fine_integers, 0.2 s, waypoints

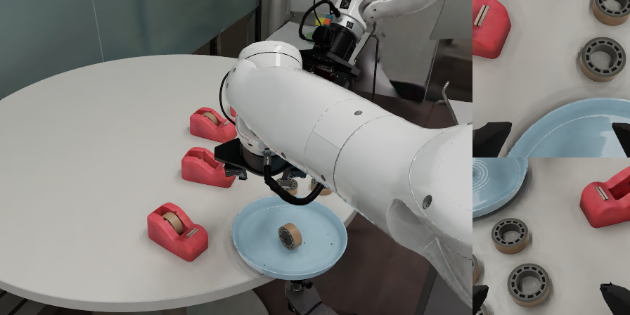R 331 -106 114, 25 70 -67, 94 -34 1, 59. L 349 98 86, 16 -49 -86, -96 -29 -1, 56. Camera 192 712 562, 26 -78 -57, -95 -32 0
33077,-10606,11444,-20533,-14470,-9170,5928,34920,9811,8608,22154,-16423,6232,5603

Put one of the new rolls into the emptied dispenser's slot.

32545,-9009,10629,-20790,-14083,-9320,5768,34460,11140,8861,21079,-18232,5277,5510
